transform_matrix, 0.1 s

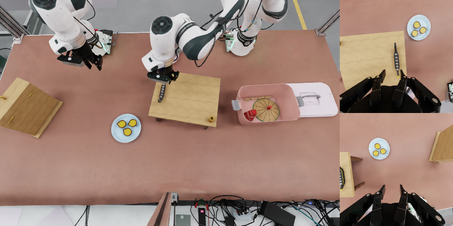R 366 -353 338, 0 0 -100, -18 -98 0, 49. L 413 -8 282, -1 -3 -100, -28 -96 3, 50. Camera 869 35 1046, -34 -2 -94, 0 100 -2
right matrix: 0.983 -0.184 0.005 0.366 -0.184 -0.983 0.000 -0.353 0.005 0.000 -1.000 0.338; gripper: 0.049
left matrix: 0.961 -0.277 -0.010 0.413 -0.278 -0.960 -0.028 -0.008 -0.002 0.030 -1.000 0.282; gripper: 0.050

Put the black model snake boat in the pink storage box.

right gripper: 0.048
left matrix: 0.978 -0.207 -0.005 0.417 -0.207 -0.978 0.002 -0.022 -0.005 -0.001 -1.000 0.272
